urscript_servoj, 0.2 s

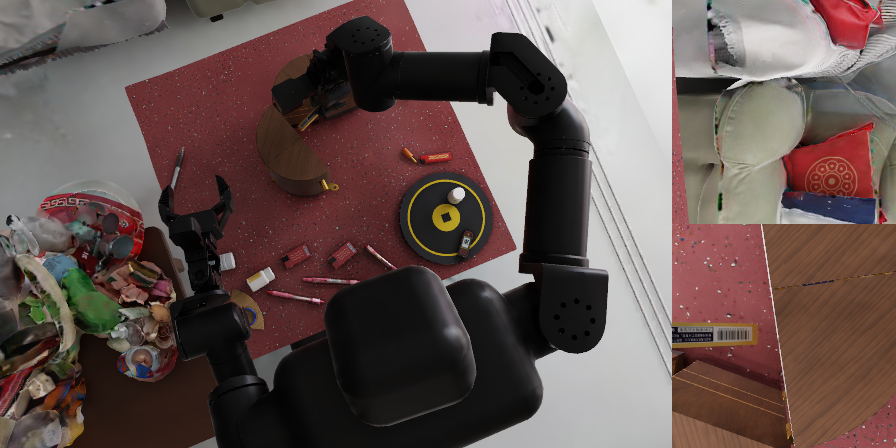R joints -99 -28 108 -88 -32 42 56, 525 -81 248, 3 16 -99, 98 17 6, 12. L joints 19 10 4 -136 9 38 -6, 476 222 272, 95 -17 -27, -17 -99 1, 94. Camera 138 42 1349, 12 -5 -99, -38 -92 0
servoj([-1.7198, -0.4842, 1.8882, -1.5404, -0.5656, 0.7284, 0.9796]) # right
rq_move(224) # right
servoj([0.3345, 0.1768, 0.0631, -2.3821, 0.1624, 0.6716, -0.0978]) # left
rq_move(0) # left

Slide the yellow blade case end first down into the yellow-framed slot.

servoj([-1.7262, -0.4480, 1.9066, -1.4683, -0.5378, 0.6676, 1.0290]) # right
rq_move(255) # right
